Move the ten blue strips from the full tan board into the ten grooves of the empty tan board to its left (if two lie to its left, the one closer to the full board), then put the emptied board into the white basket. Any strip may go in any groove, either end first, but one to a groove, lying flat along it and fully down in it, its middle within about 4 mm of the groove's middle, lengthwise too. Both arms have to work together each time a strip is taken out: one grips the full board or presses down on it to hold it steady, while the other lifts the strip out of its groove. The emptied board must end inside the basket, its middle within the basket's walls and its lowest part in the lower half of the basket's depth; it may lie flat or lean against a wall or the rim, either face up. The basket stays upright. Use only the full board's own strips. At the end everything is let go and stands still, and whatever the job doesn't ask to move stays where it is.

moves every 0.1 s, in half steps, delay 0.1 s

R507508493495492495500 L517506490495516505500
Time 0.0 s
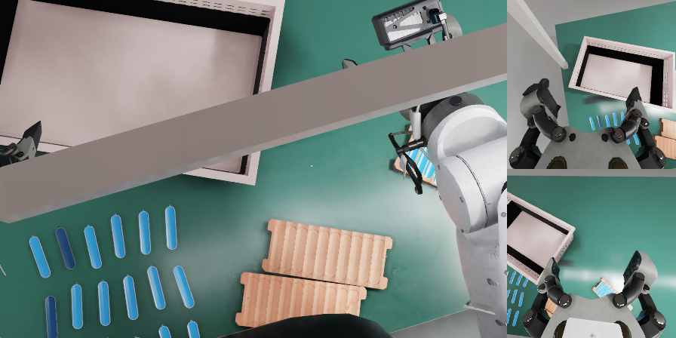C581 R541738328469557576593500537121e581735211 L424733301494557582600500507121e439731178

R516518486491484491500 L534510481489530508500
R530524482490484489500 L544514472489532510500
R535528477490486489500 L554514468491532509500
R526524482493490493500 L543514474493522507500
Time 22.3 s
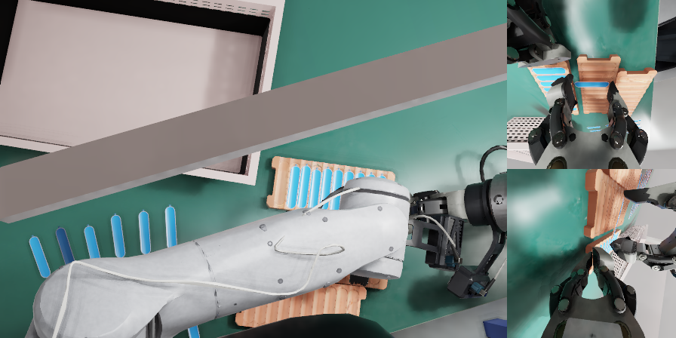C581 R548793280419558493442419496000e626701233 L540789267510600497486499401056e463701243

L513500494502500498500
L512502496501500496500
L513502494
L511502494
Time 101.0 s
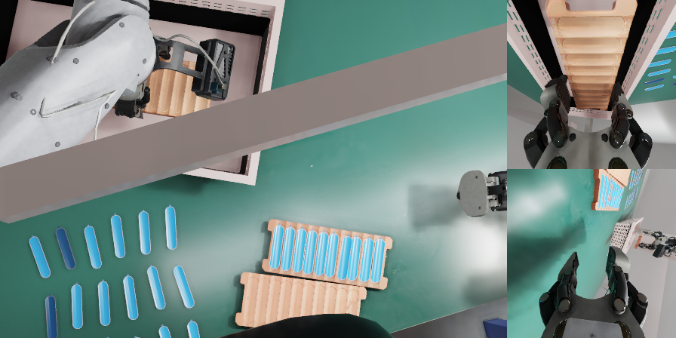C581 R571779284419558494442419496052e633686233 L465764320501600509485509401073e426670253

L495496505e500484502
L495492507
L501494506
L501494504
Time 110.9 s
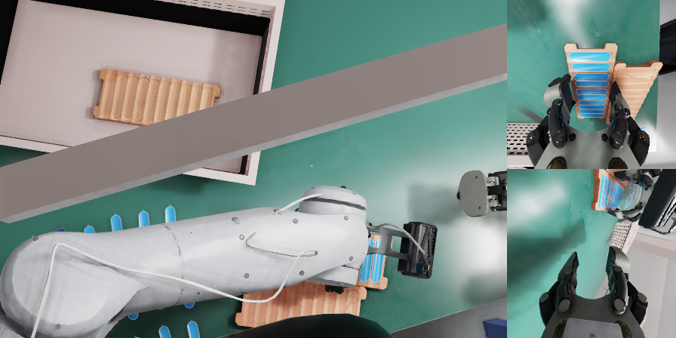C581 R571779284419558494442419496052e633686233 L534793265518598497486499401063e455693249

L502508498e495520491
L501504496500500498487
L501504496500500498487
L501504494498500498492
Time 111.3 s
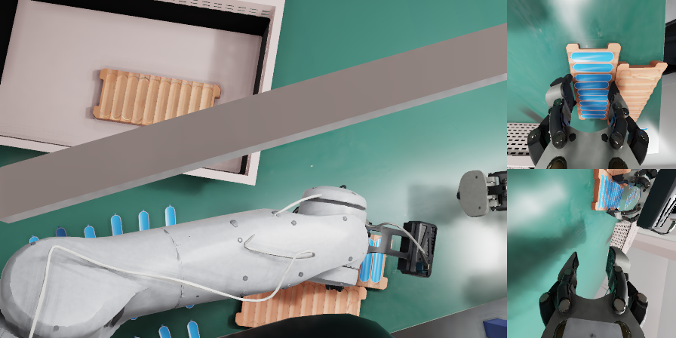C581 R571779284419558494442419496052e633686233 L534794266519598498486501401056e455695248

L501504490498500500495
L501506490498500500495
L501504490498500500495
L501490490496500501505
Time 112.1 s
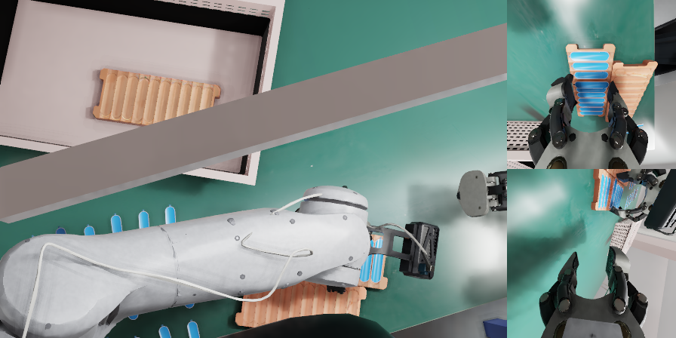C581 R571779284419558494442419496052e633686233 L534791265518598496486499401056e454694249

Le493510495
Le495510495
hold
hold
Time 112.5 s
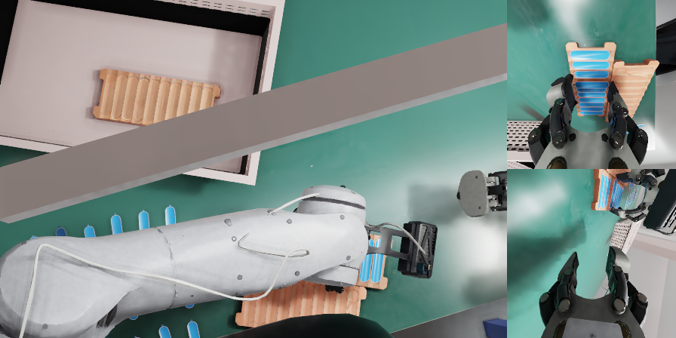C581 R571779284419558494442419496052e633686233 L534791265518598496486499401056e453695248

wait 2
L500506502
L500512502503500504500
L500512500
L502508498
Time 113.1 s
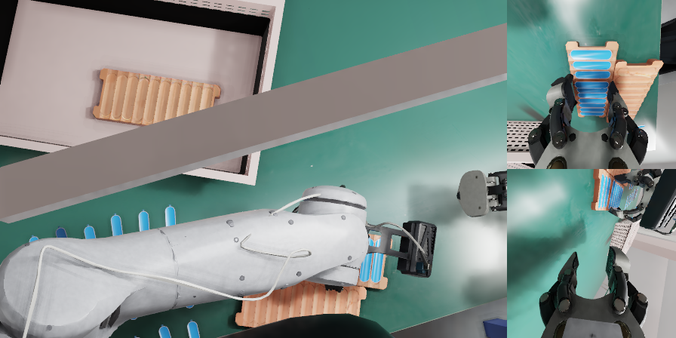C581 R571779284419558494442419496052e633686233 L534793265517598497486500401056e454696248

L500506500500500500514
Le499514492
L502502500500500500496e497514492
L502502500498498500489
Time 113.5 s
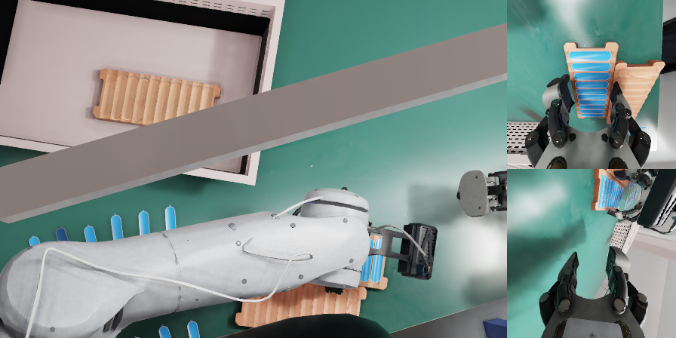C581 R571779284419558494442419496052e633686233 L534793265517598497486500401064e454697247

hold
L500500500500500500505
L500490500500500500506
L500482500
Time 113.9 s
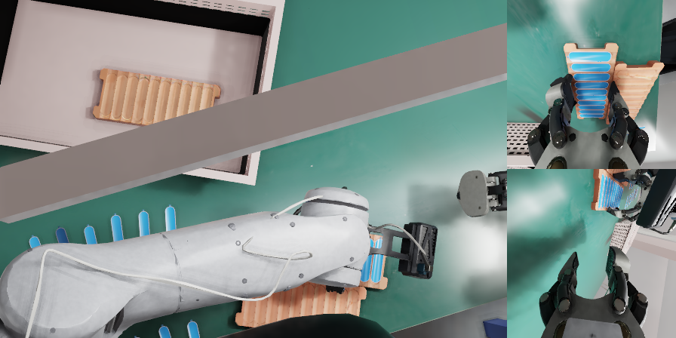C581 R571779284419558494442419496052e633686233 L534793265517599497486499401060e453697247

L483444506499500496500e454490506
L467410509499502492500e421480511
L478438513501500492500
L495478507
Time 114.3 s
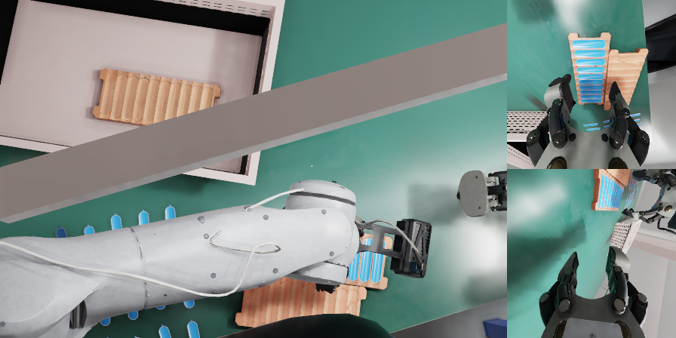C581 R571779284419558494442419496052e633686233 L530781266520598496485499401063e446695248

hold
hold
hold
hold
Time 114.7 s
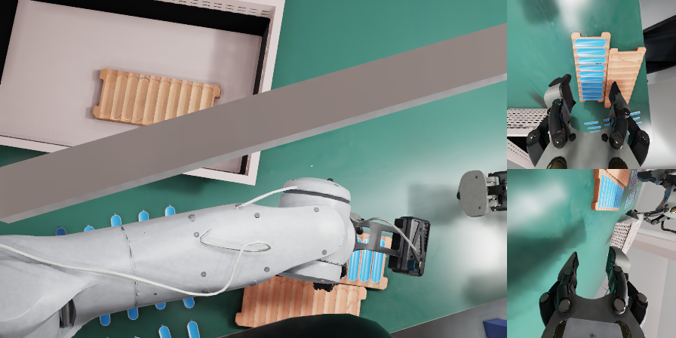C581 R571779284419558494442419496052e633686233 L530781265521598496485500401063e444694248

hold
hold
hold
hold
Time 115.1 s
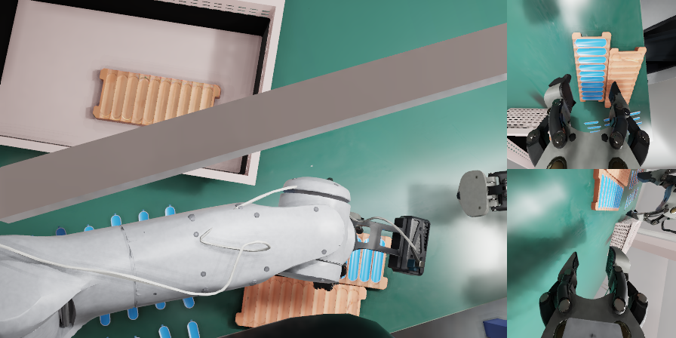C581 R571779284419558494442419496052e633686233 L530781266521598497485500401063e444694248

hold
hold
hold
hold
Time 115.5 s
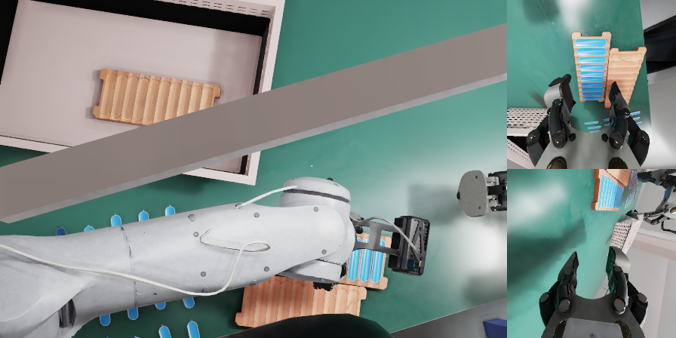C581 R571779284419558494442419496052e633686233 L530781266521598497485500401063e444694248

hold
hold
hold
hold
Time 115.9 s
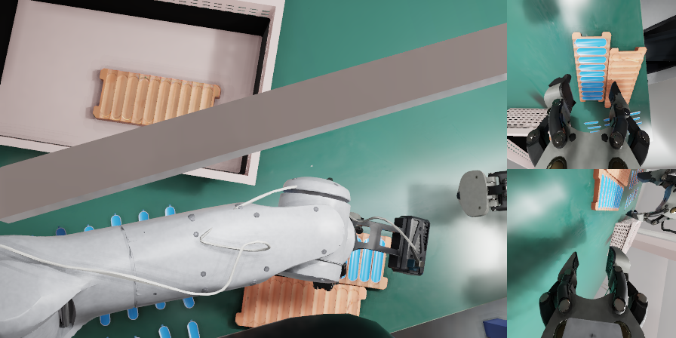C581 R571779284419558494442419496052e633686233 L530781266521598497485500401063e444694248

done
